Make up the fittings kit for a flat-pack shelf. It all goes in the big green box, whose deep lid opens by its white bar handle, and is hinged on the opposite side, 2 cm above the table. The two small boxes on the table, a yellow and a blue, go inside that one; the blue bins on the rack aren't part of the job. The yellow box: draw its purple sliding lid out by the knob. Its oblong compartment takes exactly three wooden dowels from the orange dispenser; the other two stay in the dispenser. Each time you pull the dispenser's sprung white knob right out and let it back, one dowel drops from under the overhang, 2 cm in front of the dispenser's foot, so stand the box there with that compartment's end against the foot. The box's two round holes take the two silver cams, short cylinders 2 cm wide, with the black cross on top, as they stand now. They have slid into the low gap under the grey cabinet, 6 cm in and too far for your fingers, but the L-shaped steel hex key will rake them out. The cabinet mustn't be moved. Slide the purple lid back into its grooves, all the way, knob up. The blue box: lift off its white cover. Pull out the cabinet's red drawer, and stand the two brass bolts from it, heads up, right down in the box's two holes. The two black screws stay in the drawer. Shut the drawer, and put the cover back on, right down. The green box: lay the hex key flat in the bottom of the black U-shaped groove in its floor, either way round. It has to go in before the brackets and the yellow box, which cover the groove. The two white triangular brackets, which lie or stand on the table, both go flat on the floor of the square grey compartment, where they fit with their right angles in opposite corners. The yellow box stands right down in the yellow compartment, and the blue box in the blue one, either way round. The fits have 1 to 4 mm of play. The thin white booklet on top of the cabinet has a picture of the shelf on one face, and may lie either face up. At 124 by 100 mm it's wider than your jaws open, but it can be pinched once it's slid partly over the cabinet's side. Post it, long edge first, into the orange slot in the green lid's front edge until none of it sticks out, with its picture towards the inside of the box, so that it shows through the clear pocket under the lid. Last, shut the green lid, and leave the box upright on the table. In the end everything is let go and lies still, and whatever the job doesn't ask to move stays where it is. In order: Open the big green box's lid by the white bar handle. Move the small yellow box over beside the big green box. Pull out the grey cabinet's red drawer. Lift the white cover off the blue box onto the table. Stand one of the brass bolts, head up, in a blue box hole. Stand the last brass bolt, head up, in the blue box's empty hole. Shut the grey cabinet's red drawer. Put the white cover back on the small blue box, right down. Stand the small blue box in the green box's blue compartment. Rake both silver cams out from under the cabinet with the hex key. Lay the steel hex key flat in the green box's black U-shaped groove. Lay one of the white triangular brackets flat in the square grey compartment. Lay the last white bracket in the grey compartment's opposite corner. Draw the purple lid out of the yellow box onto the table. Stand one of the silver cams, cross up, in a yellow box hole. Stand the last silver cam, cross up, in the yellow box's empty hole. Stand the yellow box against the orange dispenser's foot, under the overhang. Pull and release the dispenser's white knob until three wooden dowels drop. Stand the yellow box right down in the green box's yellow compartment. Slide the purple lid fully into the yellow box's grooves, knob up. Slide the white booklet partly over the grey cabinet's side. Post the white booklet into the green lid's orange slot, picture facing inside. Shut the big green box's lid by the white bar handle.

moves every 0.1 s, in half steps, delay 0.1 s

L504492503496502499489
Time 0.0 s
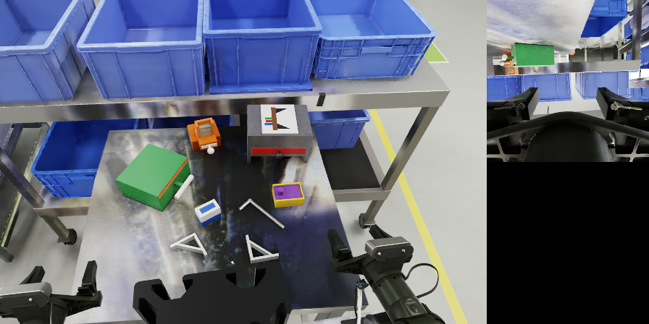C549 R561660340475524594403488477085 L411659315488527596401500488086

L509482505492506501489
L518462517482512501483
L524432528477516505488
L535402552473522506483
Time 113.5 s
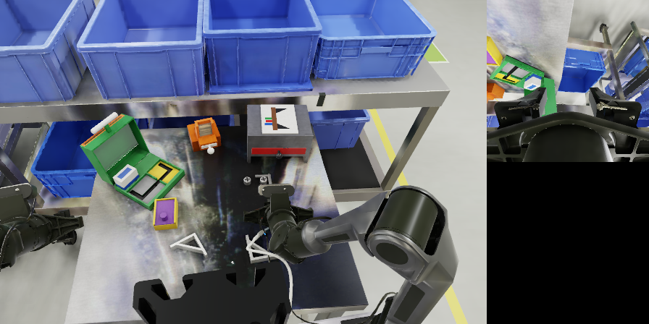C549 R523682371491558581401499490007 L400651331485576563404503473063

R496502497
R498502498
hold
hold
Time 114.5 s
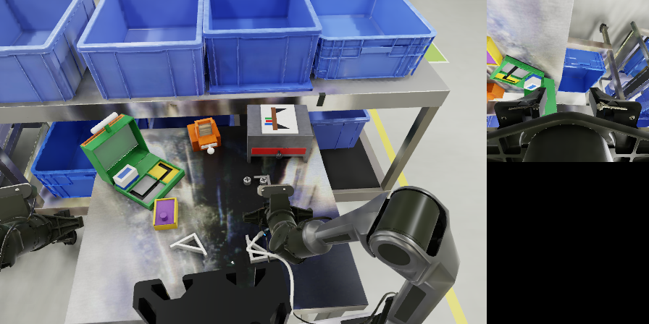C549 R522682370490559580401499489007 L400651331485576563404503473063

R461446516505494507494
R414438518512482512494
R376440516518472517494
R350468504518464513494
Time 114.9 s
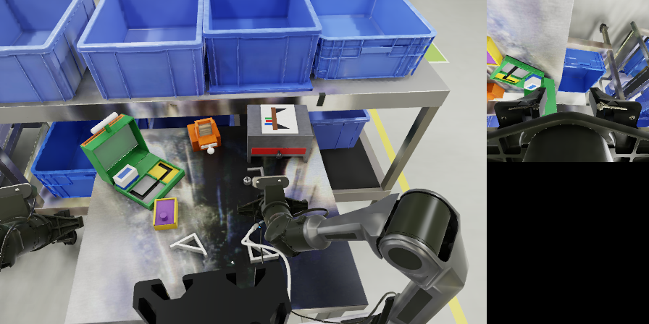C549 R518676373487557581401497486007 L400651331485576563404503473063

R339498494517460509494
R363534484510464499494
R390550480507470497494
R423548485505480497494
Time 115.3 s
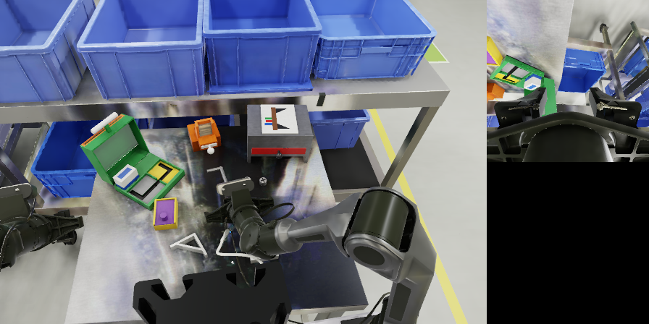C549 R493678372467551580407496464007 L400651331485576563404503473063

R445538490506486499494
R464522499506492503494
R475510504507496505494
R485504504505498505494
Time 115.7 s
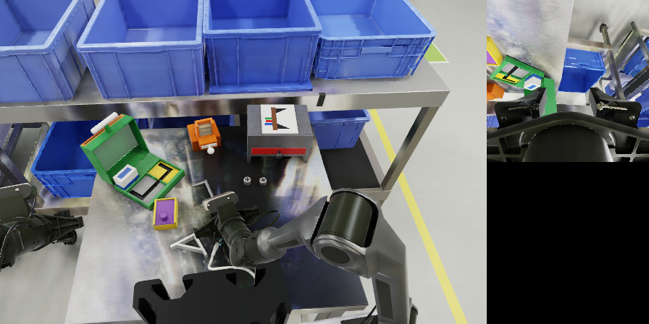C549 R485686369462551577410499456007 L400651331485576563404503473063

R490500502
R492498501
R494498501
R494498501
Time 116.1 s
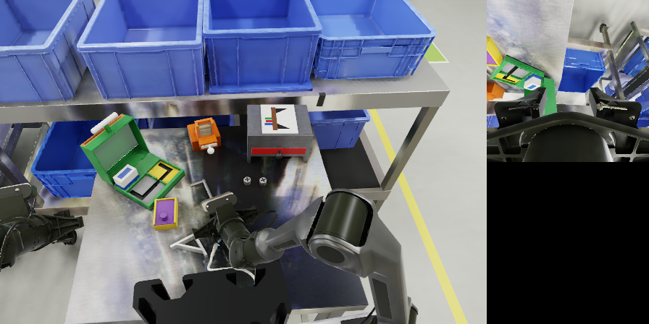C549 R484686370461550577411499455007 L400651331485576563404503473063

R494500501
R494500501
R496500501
hold
hold
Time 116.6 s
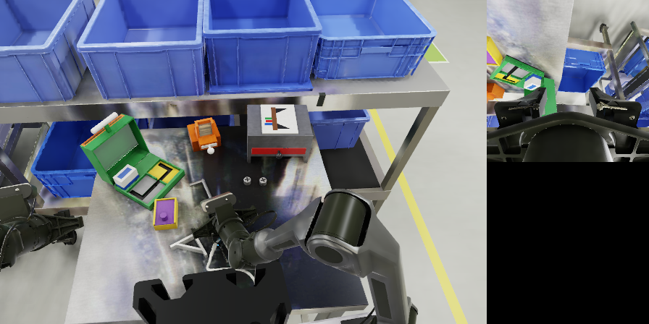C549 R484686370461549578411499455007 L400651331485576563404503473063

hold
R500500500500500500514 L506496515498502498494
R500500500500500498514 L514494528495502495494
R502482502498500500510 L533490562489502490491
R503460507 L550486586486502488494
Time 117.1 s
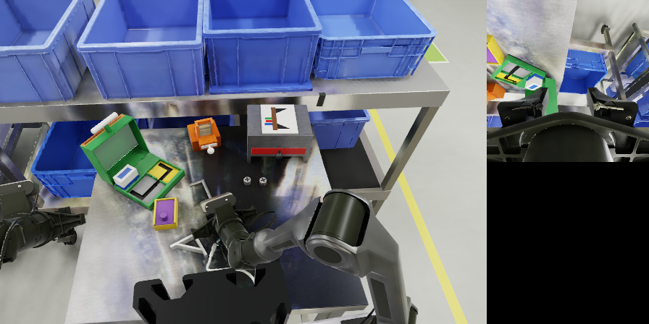C549 R484687370461549578411499455019 L402651334487578562404505474056

R515434522492496511500 L576492612482498487491
R526408540489496521500 L595498625479496489494
R568382559484496526500 L615510626481492495491
R604372562480494527500 L626518618484488500494
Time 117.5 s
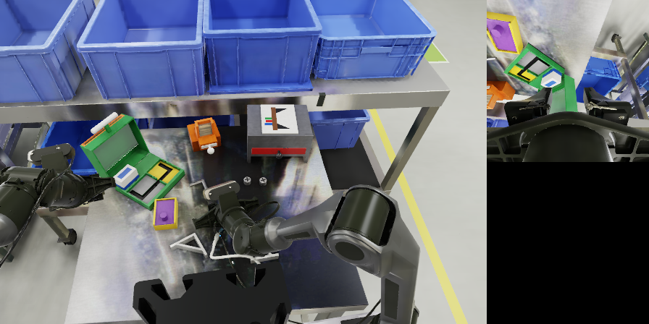C549 R485678373456551574412491453020 L415651353493584553404509473045

R649382542479496517500 L637526601489486504491
R677400522479500507500 L641526588495484507494
R694432490477508493500 L638526567501484508491
R700454471476516484500 L634522552504484511494
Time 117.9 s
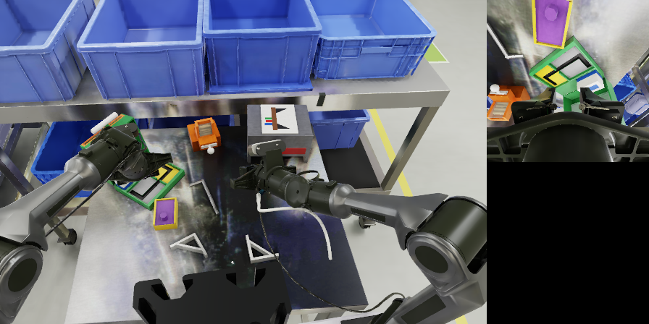C549 R508658380450553568414477455020 L440660371490588546406506467034

R699480451473526478500 L620526536507486509495
R699498441472532472500 L610528524507486507500
R680508434474534472500 L589526513507488505500
R658512430476534474500 L576520507505490505500
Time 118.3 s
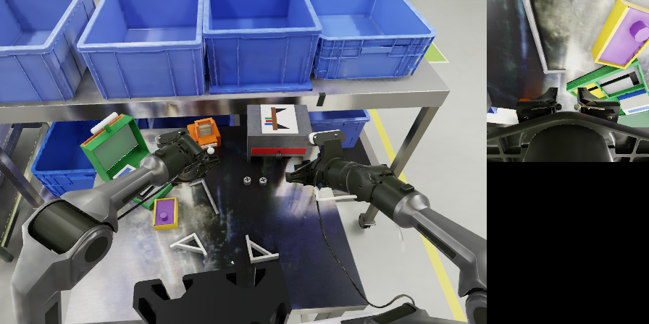C549 R541651373466566567406485468020 L464672378486588545408505461028

R627512436481532479500 L548502501505492505500
R606512443484528484500 L529486498507494505500
R573514456487522490500 L504464499507496507500
R551516467489516494500 L490450499509496507500
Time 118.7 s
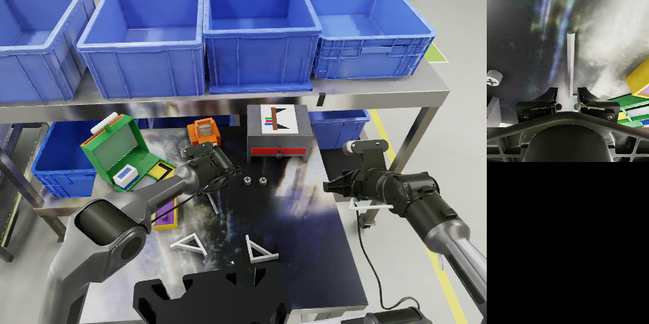C549 R563649363486573567401496484020 L475683379485589544409505459028

R525518481490510499500 L484442500509496507500
R512520490492506501500 L482440499509498507500
R503520496491504503500 L482440497507498507500
R500522498491504503500 L482440497507498507500
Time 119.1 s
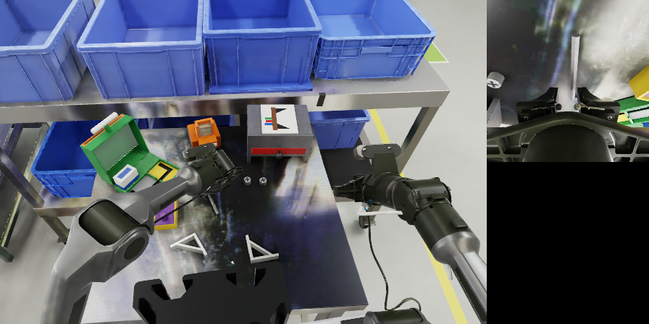C549 R568648360492574567401500488020 L476683379485588544409505459028

R500520498491504505500 L484446498507498505500
R498520498491504505500 L490460501506500503500
R498520498491502503500 L494480499
R498516500493502503500 L496496499
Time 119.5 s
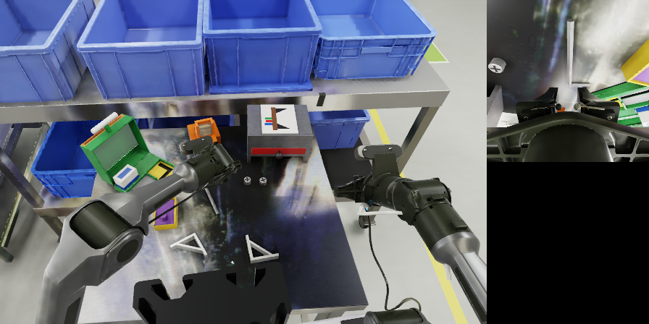C549 R568649360492575566401499490020 L474676379483587547409505458028

R498510500
R498504500
hold
hold
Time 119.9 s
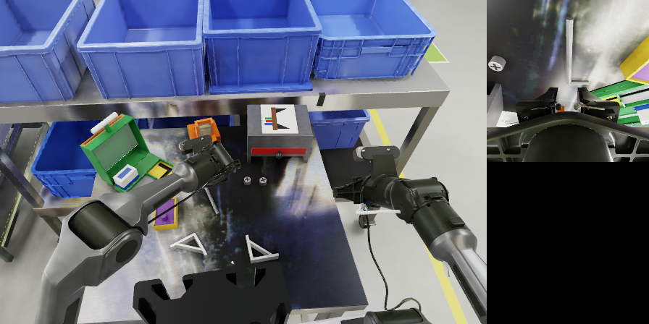C549 R568651359492576565401498490020 L474675379483586547409505458028

hold
L498518502
L495534503
L493550503498498502500
L495562505
